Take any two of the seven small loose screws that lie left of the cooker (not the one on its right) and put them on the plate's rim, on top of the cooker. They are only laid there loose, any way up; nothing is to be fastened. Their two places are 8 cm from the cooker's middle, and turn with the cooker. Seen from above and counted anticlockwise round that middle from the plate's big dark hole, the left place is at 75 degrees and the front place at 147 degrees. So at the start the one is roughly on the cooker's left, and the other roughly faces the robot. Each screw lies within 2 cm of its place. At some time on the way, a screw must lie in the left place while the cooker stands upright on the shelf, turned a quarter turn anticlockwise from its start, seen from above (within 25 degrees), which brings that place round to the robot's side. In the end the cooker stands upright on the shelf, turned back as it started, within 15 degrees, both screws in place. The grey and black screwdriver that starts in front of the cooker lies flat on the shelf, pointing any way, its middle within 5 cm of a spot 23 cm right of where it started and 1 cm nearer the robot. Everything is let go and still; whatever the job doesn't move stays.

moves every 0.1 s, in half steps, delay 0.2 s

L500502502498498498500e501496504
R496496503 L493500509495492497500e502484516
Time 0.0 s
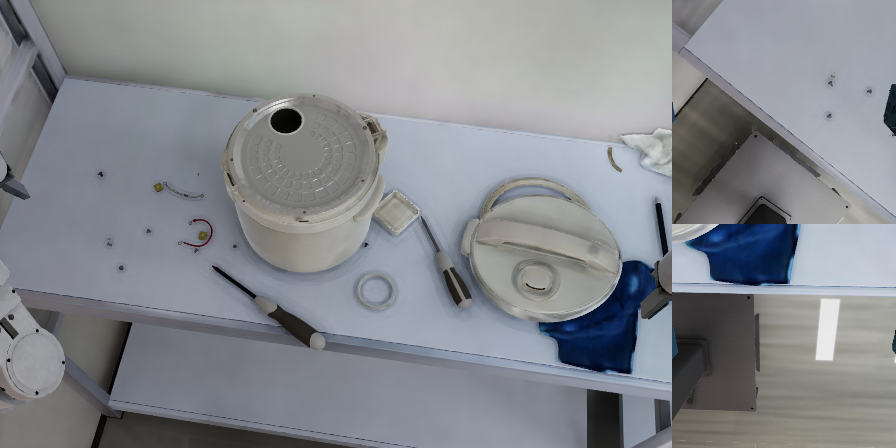C563 R602700321498600503599502487094e626661271 L393700353502595530584482551094e427669297

R496496503 L492502515491486493500e506468527
L497504523484484490500e508454537
L508502525480484489500e509440545
L521498529478486487500e511426547
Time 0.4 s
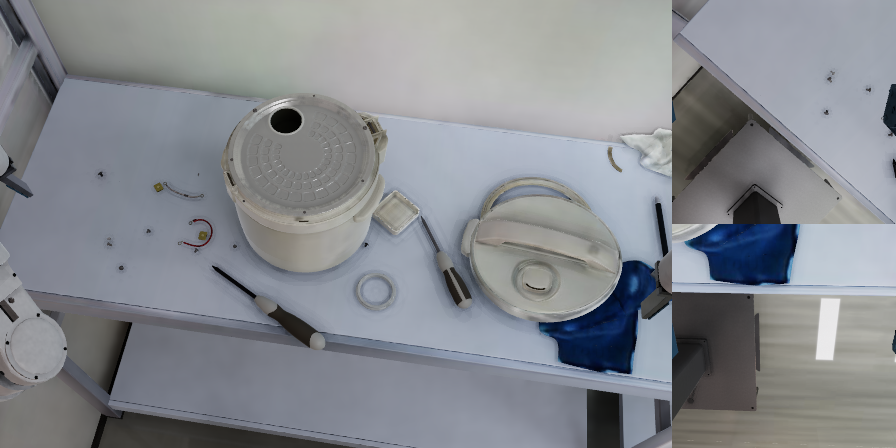C563 R602700321498600503599502487094e626661271 L394702355506597522579482559094e429662301

L533494529478490487500e511418547
L545486531478496487500e511412543
L556478536480504489500e506406540
L567466538485510492500e505406534
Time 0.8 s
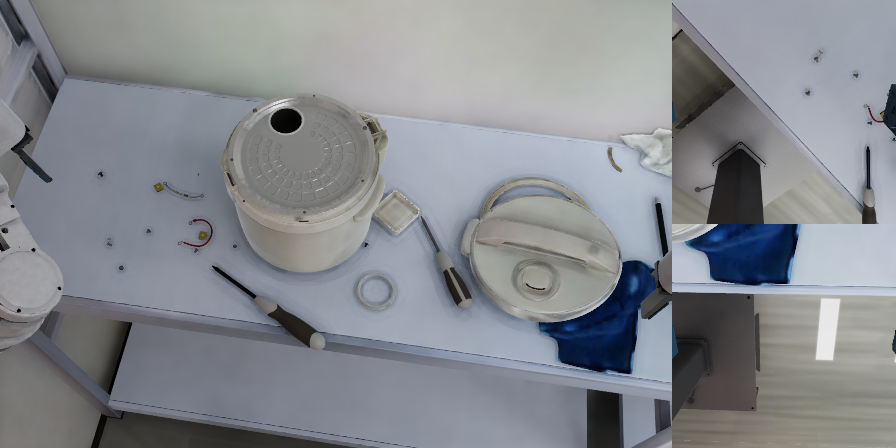C563 R602700321498600503599502487094e626661271 L400703360514599506573486567094e431649309

L571458540489514494500e504410526
L571452540493518495500e501414520
L566450536498520498500e502426514
L556452534502518500500e501440508
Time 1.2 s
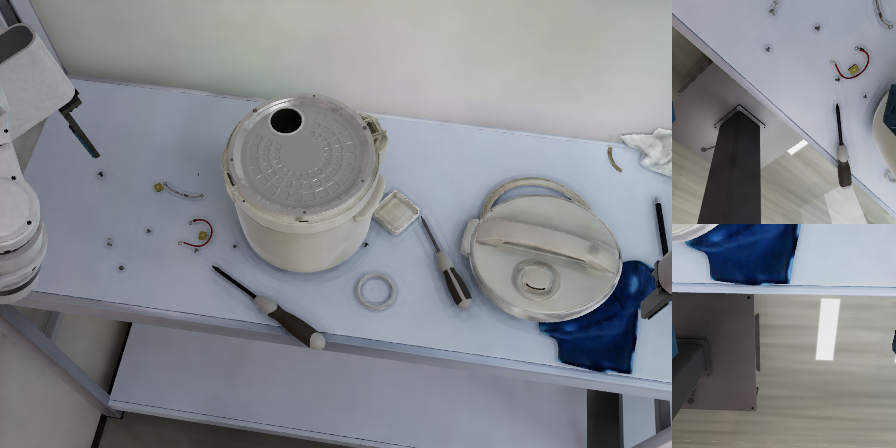C563 R602700321498600503599502487094e626661271 L416697366520598492578489562094e432630316

L541460528504512499500e501454504
L521474519504506499500e500472502
L504486510e500490500
L495494505
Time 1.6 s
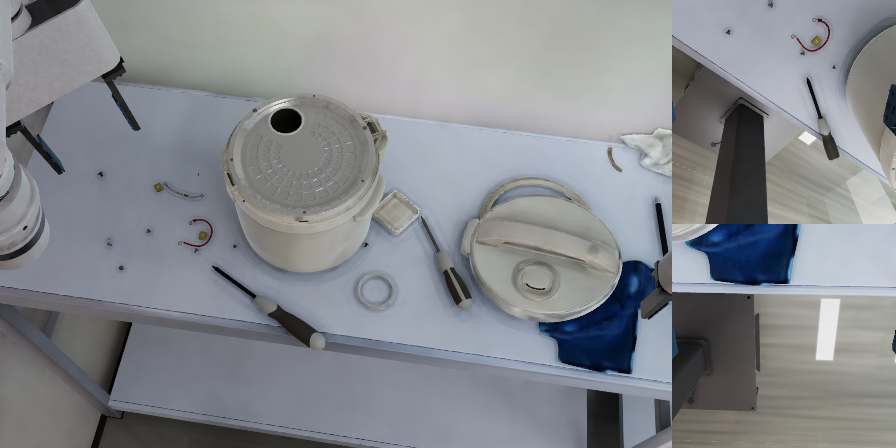C563 R602700321498600503599502487094e626661271 L428689372520597489584489552094e433619317

L495496505
L495496505
L493496505
L493496505
L496498503
hold
L498498502e500498500
L496498503e498494502
L492500501e498490502
L490500502498498500500e494484503
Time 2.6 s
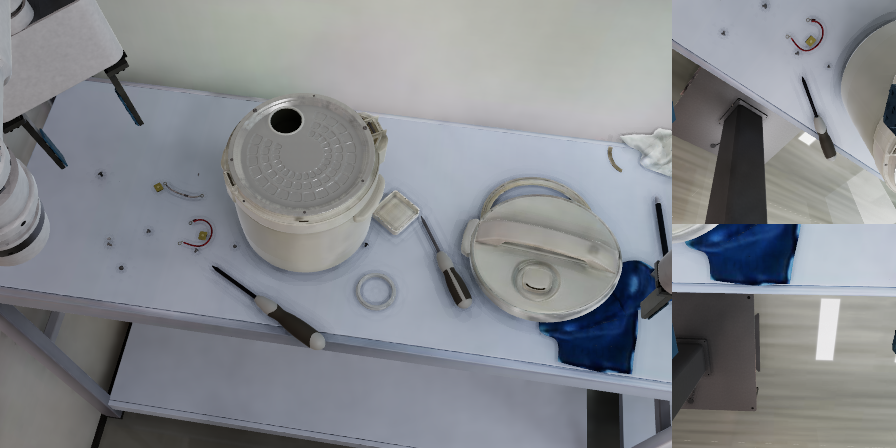C563 R602700321498600503599502487094e626661271 L428688372520597490585488552094e433617318

L488500504e493478505
L488502504498498500500e493476505
L488502504e491472505
L490502504e491470505
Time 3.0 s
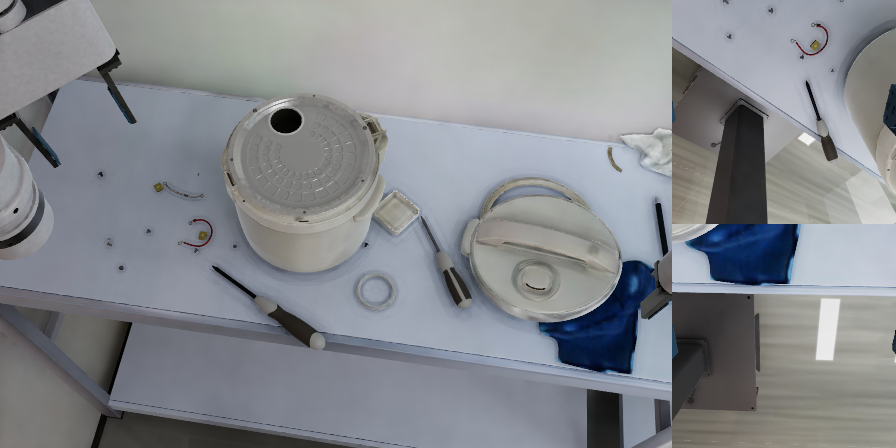C563 R602700321498600503599502487094e626661271 L426688373520597489584489553094e431613319

L493502505498502502500e489468506
L497504505498504502500e485466506
L503504506500506502500e486466504
L509502507500510502500e485464504
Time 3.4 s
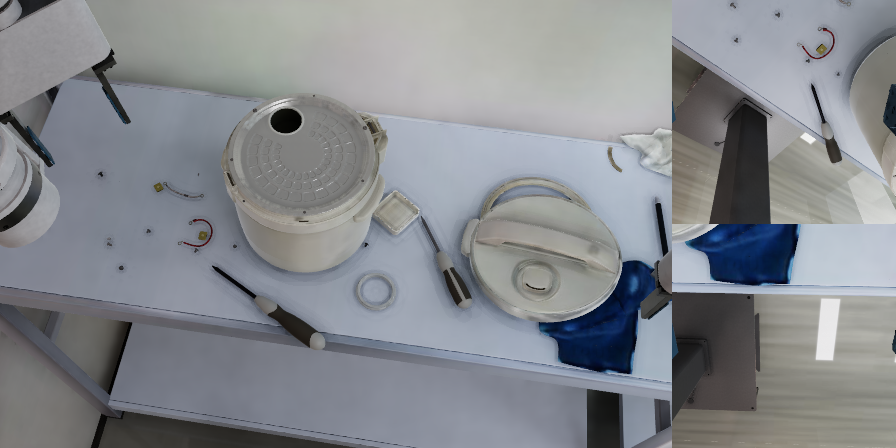C563 R602700321498600503599502487094e626661271 L424689374519597488584490553094e429607320

L514500510502514500500e485464504
L520500513504516499500e486466504
L528496514506516501500e490466502
L535494517508518501500e492468499
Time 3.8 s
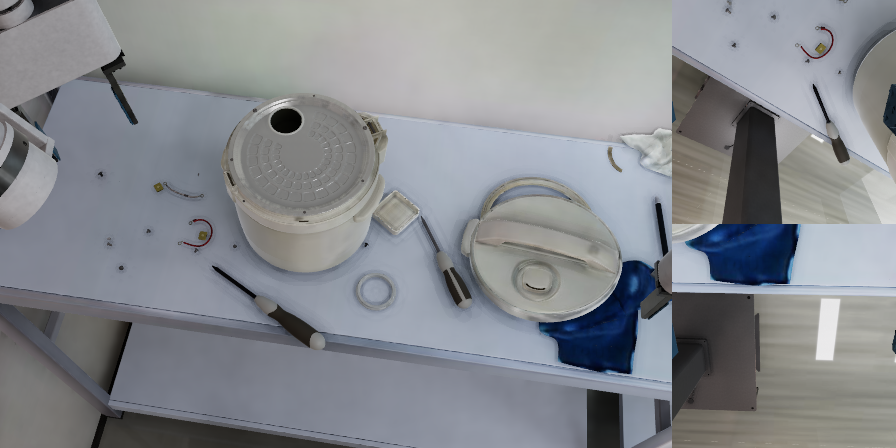C563 R602700321498600503599502487094e626661271 L426690375517598487588491546094e426600321

L542492520510522498500e490470500
L548486523512522498500e490470500
L555482526514522498500e493472497
L559478525516524498500e493474497
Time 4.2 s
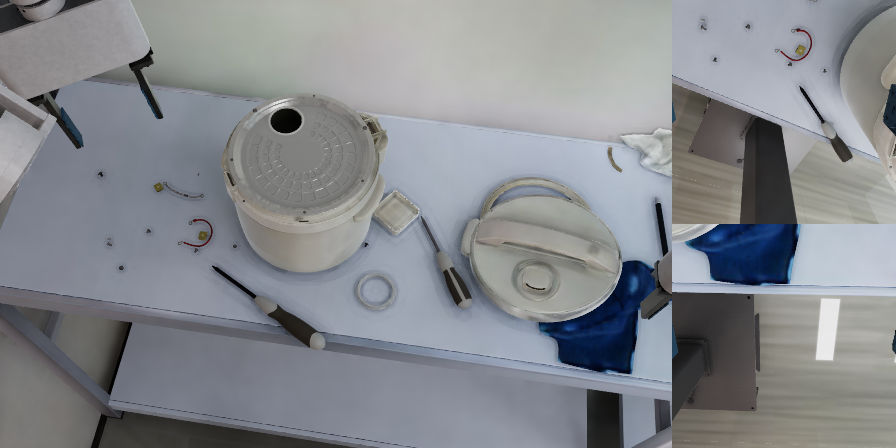C563 R602700321498600503599502487094e626661271 L435689379516598491594488532094e424593321

L561476525516522498500e495476497
L563472527515520496500e495480497
L560472521515520496500e497482496
L557472517514518496500e499482496
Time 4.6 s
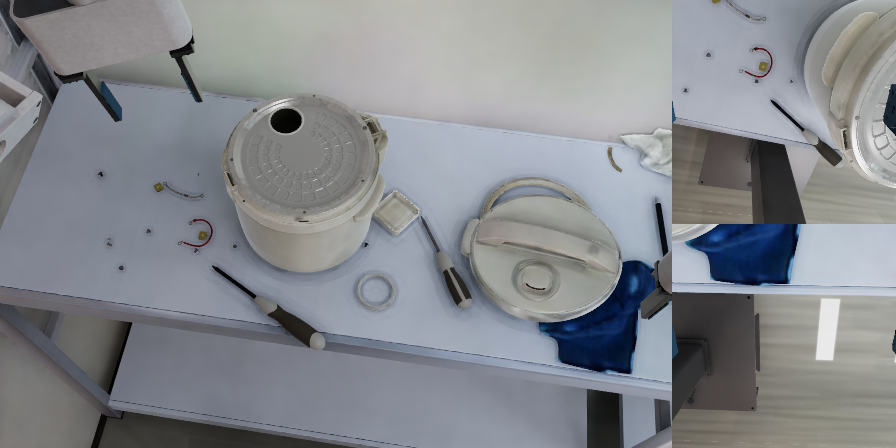C563 R602700321498600503599502487094e626661271 L447684384517598499598483514094e423587320

L549472517514514496500e497486496
L541476514512512496500e499488496
L530480510508508497500e500494498
L517490503e500498500
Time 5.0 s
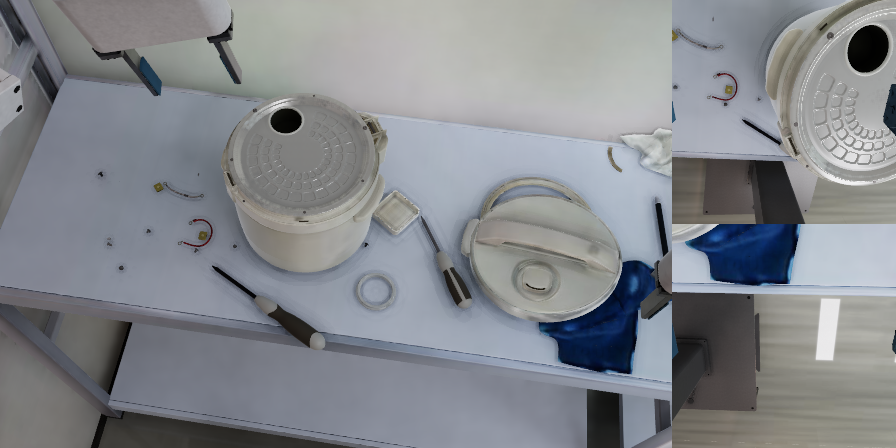C563 R602700321498600503599502487094e626661271 L459679388521598507598479500094e422584320

L507496503e500500500
hold
hold
hold
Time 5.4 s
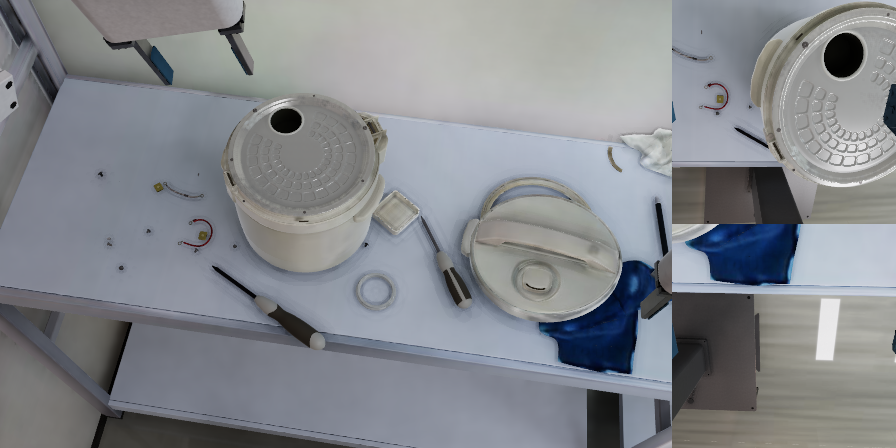C563 R602700321498600503599502487094e626661271 L462676389522597509597478497094e422583319

hold
L502504500502504500500e500500500
L504514497502512502500e495506505
L506526497503524504500e488518514
L510536496505534503500e485526519
L516544498506540501500e481532521
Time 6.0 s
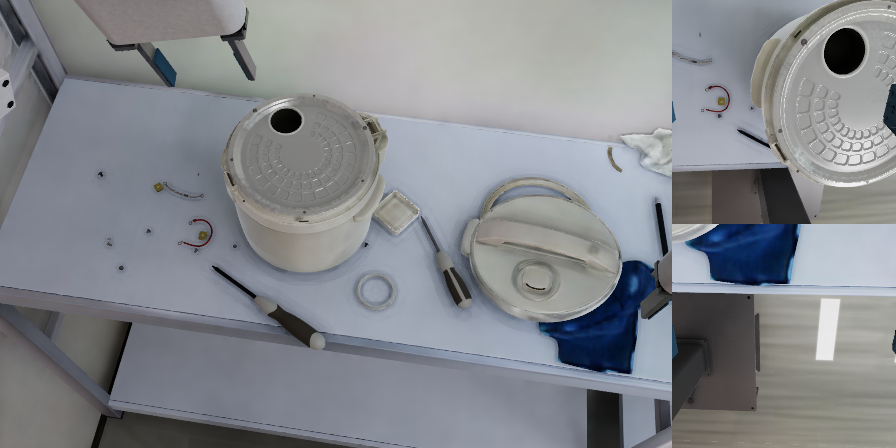C563 R602700321498600503599502487094e626661271 L463679389522597508597479490094e422584320

L522544501508546501500e479538523
L527542504512550500500e477542524
L530538508516552498500e475542522
L534532513518550497500e477544522
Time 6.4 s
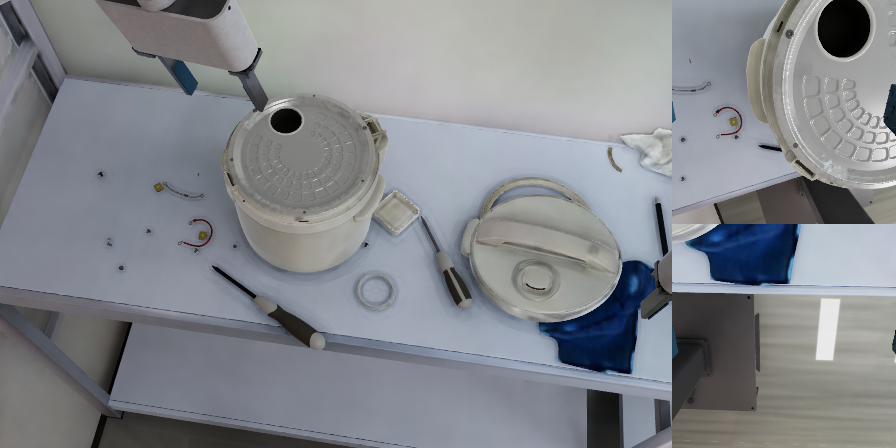C563 R602700321498600503599502487094e626661271 L467688389523597506589482457094e418592325

L537524518519548495500e479548520
L536516521521544495500e480544515
L530506526521536495500e480538513
L527500528519532495500e485536510
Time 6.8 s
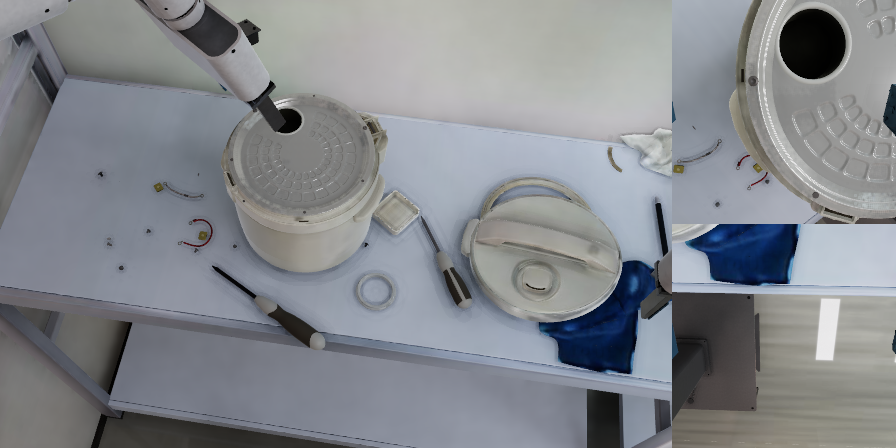C563 R602700321498600503599502487094e626661271 L475694393530595512562490422094e412602330

L522498523517526495500e489530508
L515498518514518496500e489520506
L506498513508508499500e496512503
Le500506500
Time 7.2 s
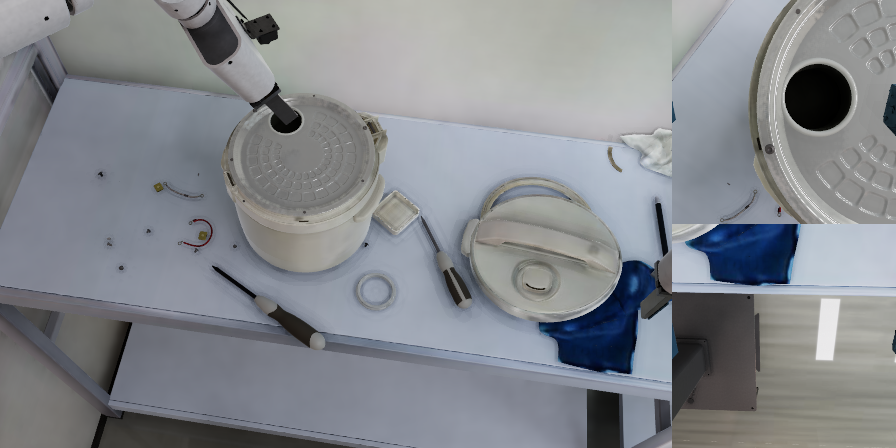C563 R602700321498600503599502487094e626661271 L480694397535592516546498411094e410607331

hold
hold
hold
hold
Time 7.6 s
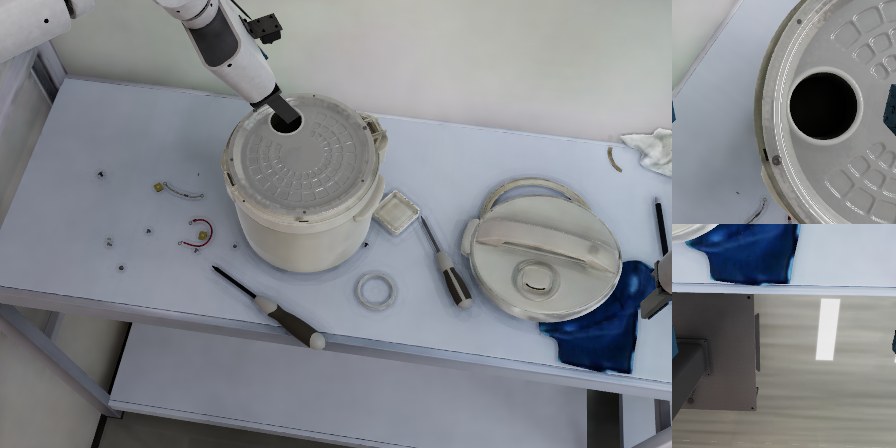C563 R602700321498600503599502487094e626661271 L481694398536592517544500410094e409609332

L500506502500500500460
L501512504500500500460
L501516504500500500461
L500516502500500500475
L502514502500498500488
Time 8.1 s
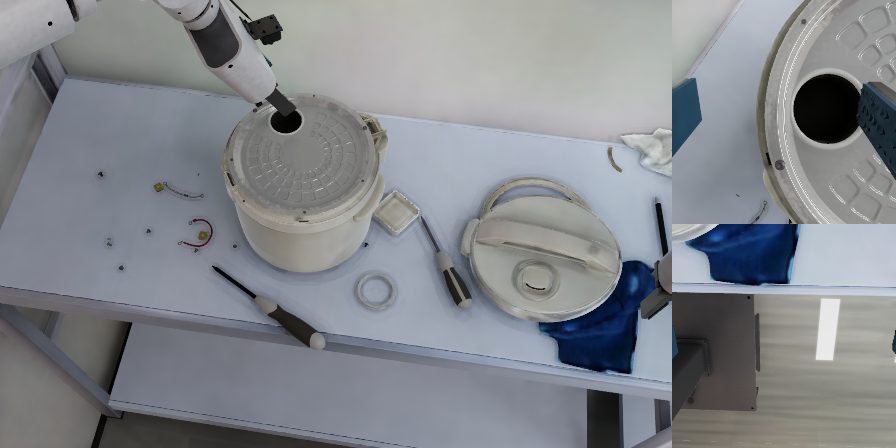C563 R602700321498600503599502487094e626661271 L481695399536591518544500410063e410610331

L501512504
L500508502
L500508500
L500510500
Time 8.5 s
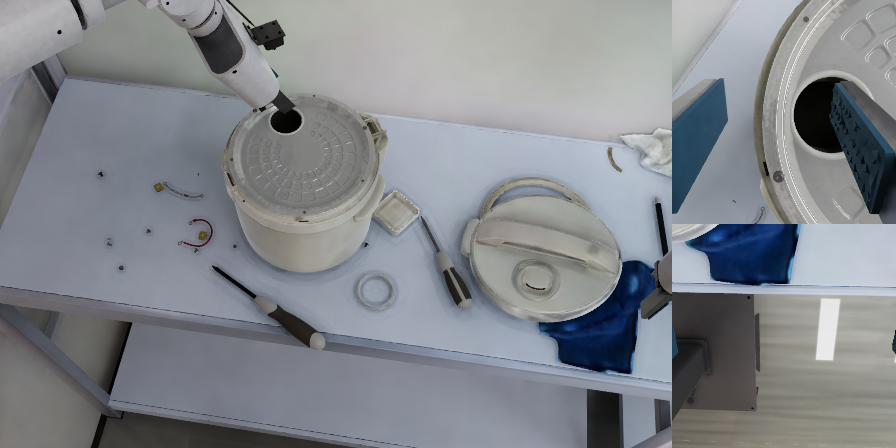C563 R602700321498600503599502487094e626661271 L482698399537591518545499411046e411613331

L500510500
L500510500
L500508502
L500506500
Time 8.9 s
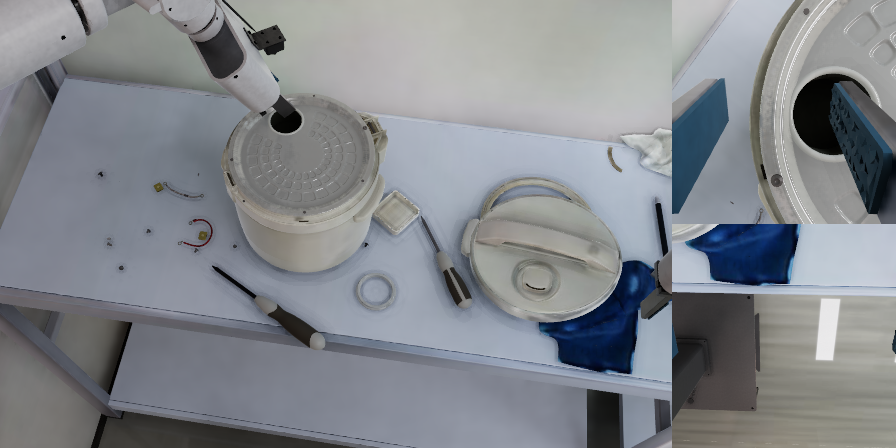C563 R602700321498600503599502487094e626661271 L482700399537591517545499411045e411614331

L500506500
L500506500
L500506498
L500504500
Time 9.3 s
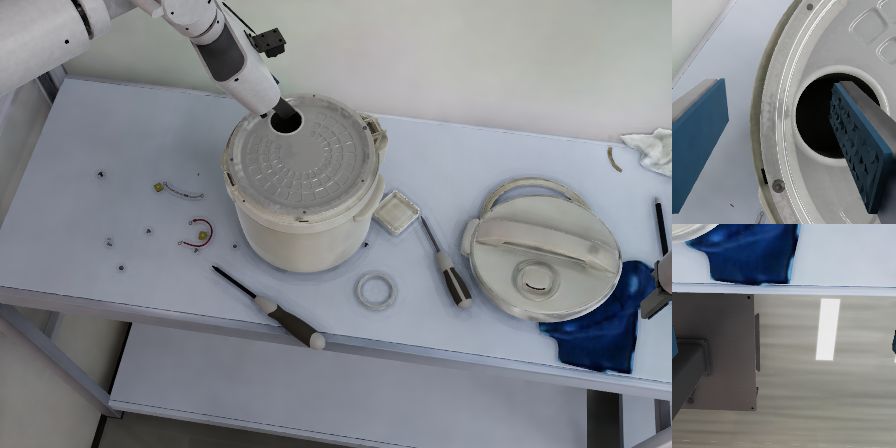C563 R602700321498600503599502487094e626661271 L482701399537591518545499411045e412616331

L500504500
L500504500
L500506500
L500506500
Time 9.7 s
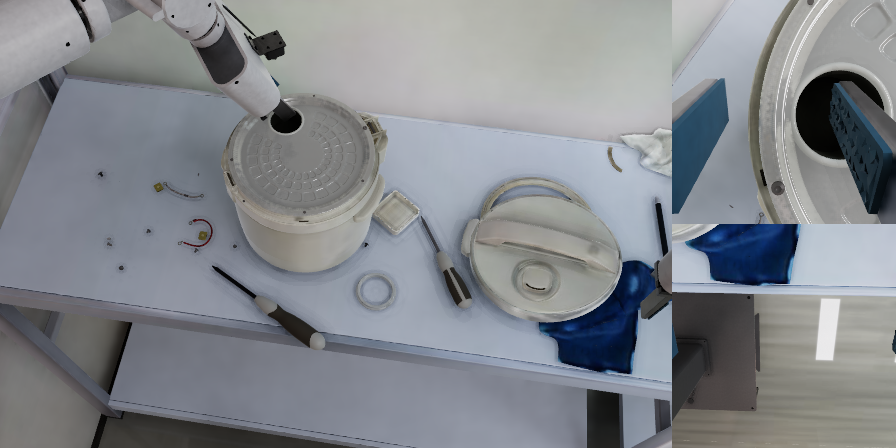C563 R602700321498600503599502487094e626661271 L481702399537591518545499411045e412616331

L500504500
L500504500
hold
L502502500500500500490
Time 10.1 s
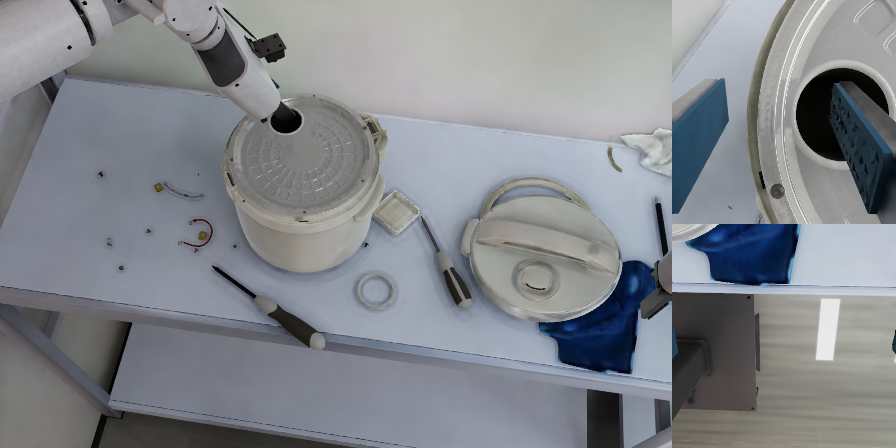C563 R602700321498600503599502487094e626661271 L481703399537591518545499411045e412617331

L502500498500500500490
L501500496
L502498500500500500463
L500500500500500500463
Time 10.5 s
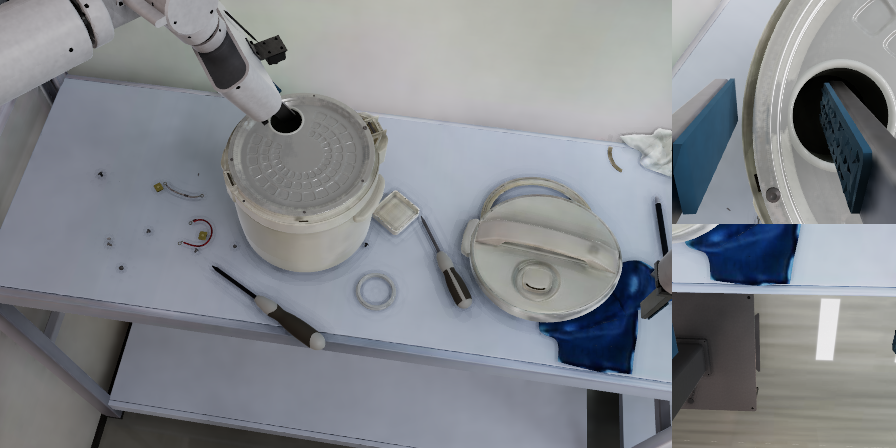C563 R602700321498600503599502487094e626661271 L482704398537591517545499411036e412617331

L500500500500500500471
L502500500500500500472
L500500500500500500472
L500498500500500500472
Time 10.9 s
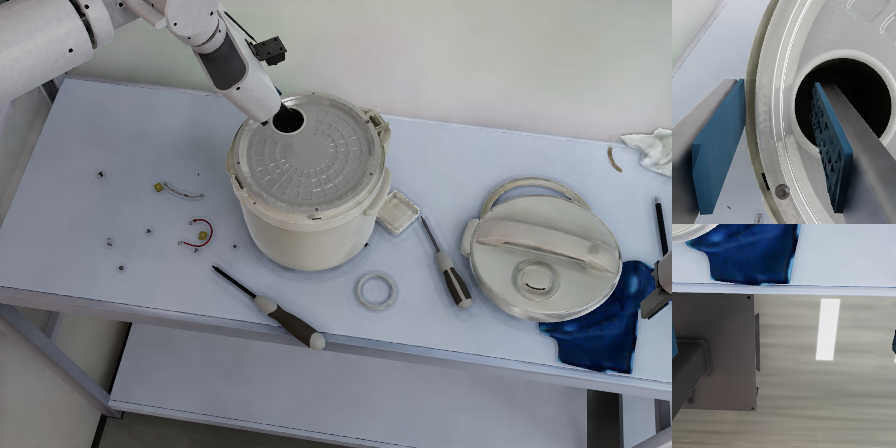C563 R602700321498600503599502487094e626661271 L481704398536592518545499411029e412617331

L500500500
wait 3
L500496500
L498494498500498500490
L496494499500494500490
L494492501500492500490
L494496499500492500490
L494498499502490500490
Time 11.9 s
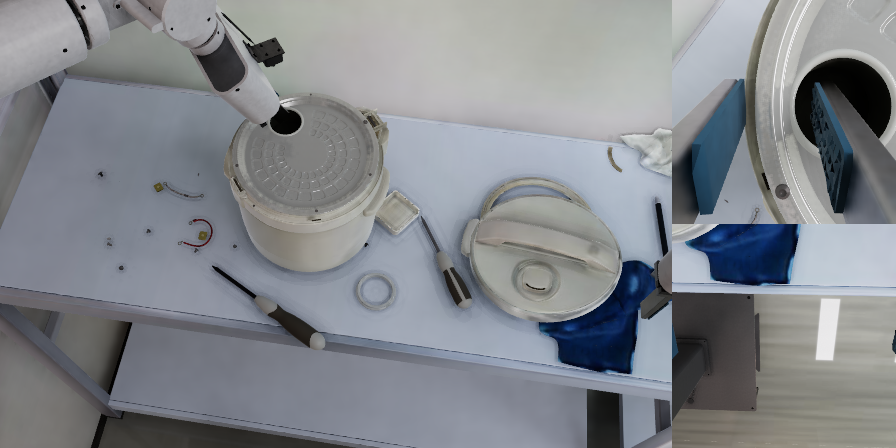C563 R602700321498600503599502487094e626661271 L480704397535592518548499412029e410614331

L491496497502486500490
L490496498500486500490
L490496498500484500490
L489498496502480500490
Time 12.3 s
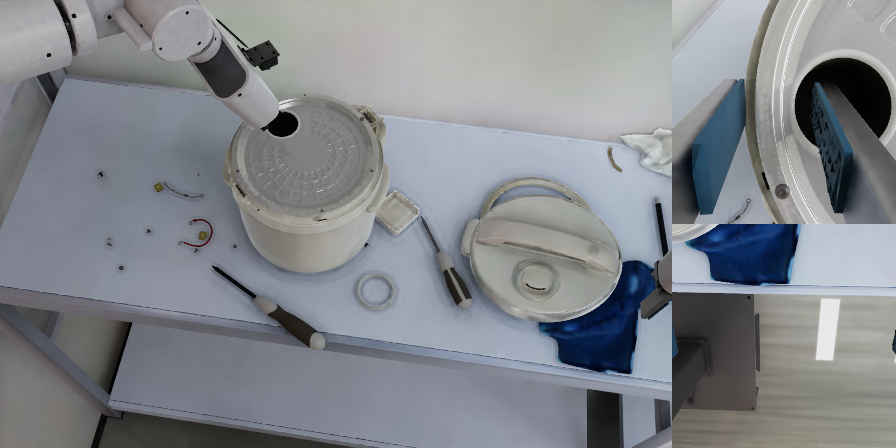C563 R602700321498600503599502487094e626661271 L478704396533592521555500416029e407610332

L487498494502480500490
L487496492500480500490
L486496490500476500490
L484498488502474500490
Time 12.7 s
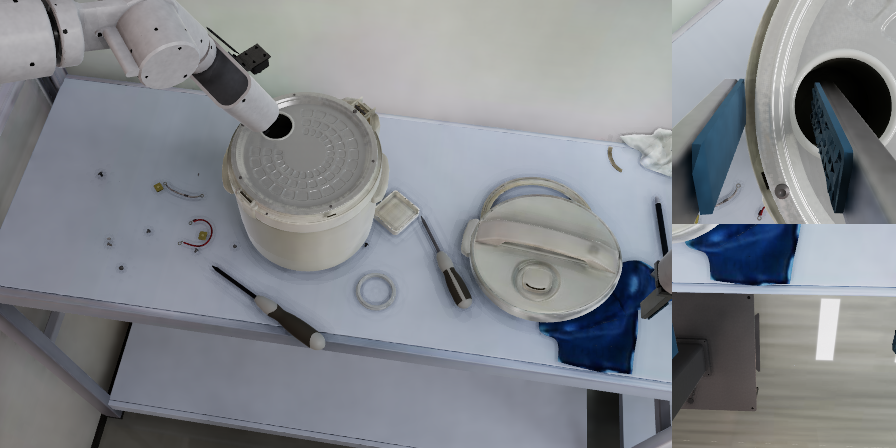C563 R602700321498600503599502487094e626661271 L475704395529592526567500426029e405603332

L486496488502474500490
L486498486500472500490
L487498484500472500490e513476490
L489496483502472502490e511480492
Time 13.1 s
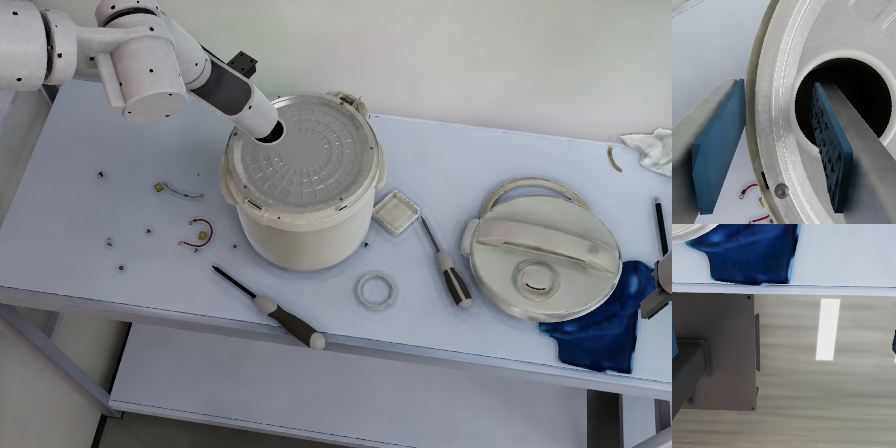C563 R602700321498600503599502487094e626661271 L472704392523592532581500442029e407595330

L489496483502472502490
L489496483502472500490
L493498481500470500490
L493498481500472500490e514498496
